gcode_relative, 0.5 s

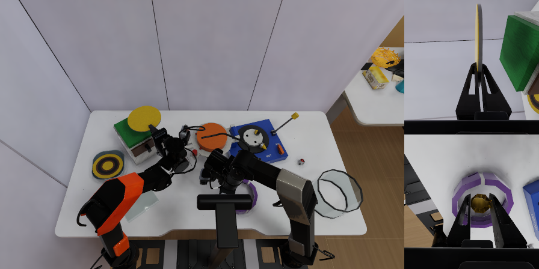R 202 -54 112, 8 9 -99, 97 -24 6, 24. L 383 216 246, 81 59 -7, -6 -4 -100, 5. Camera -81 49 943, 53 -2 -85, -1 -100 2

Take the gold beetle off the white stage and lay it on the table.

T1 G91 G1 X-23.6 Y21.8 Z-36.3 A-2.7 B2.5 C8.9 S0.0
T2 G91 G1 X0.0 Y0.0 Z0.0 A0.0 B0.0 C0.0 S0.0
